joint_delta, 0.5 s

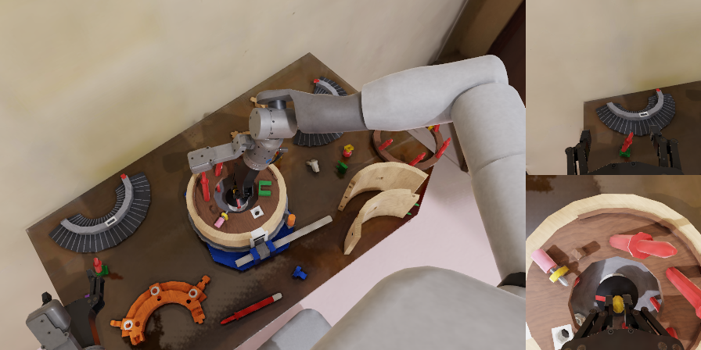R joints 80 43 -108 -82 56 39 29, 474 -161 97, 15 31 -94, 90 -43 0, 12. L joints 21 11 -1 -121 -10 25 -3, 469 216 213, 96 -15 -25, -16 -99 -1, 72. Camera 130 48 901, 37 -31 -88, -65 -76 0

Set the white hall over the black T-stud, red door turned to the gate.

R514490477519450454560488
